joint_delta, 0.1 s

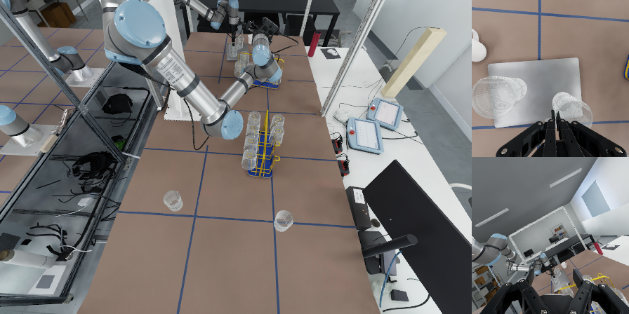R joints 47 -39 83 10 120 66, 479 64 526, 1 100 0, 87 -1 -50, 88. L joints -64 -63 -99 -136 -133 -38, 304 750 102, 0 -6 -100, -1 -100 6, 6. Camera 403 -1122 1004, -2 57 -82, 100 5 1

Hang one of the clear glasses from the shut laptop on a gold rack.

R500500500500500500499 L474506473543489532494
